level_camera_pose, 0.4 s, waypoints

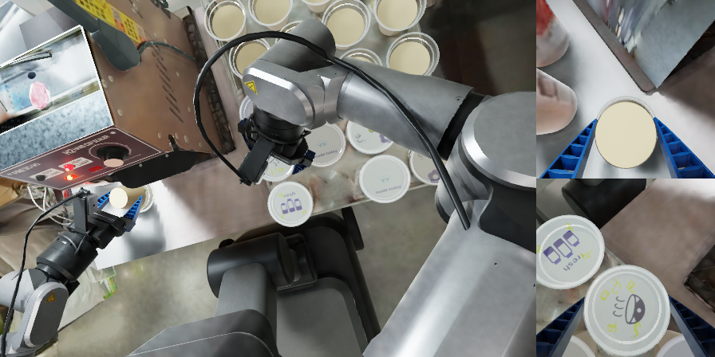R -117 634 -1, -23 86 -45, -89 0 45, 97. L -506 673 -97, 17 77 62, 97 0 -26, 69. Camera 719, -20 98 -7, 98 20 0
R471659250477586455411500545097 L373668226517577562597500474069

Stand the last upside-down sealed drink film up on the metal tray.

R471659250477587455411500545101 L375662222517577562597499474028
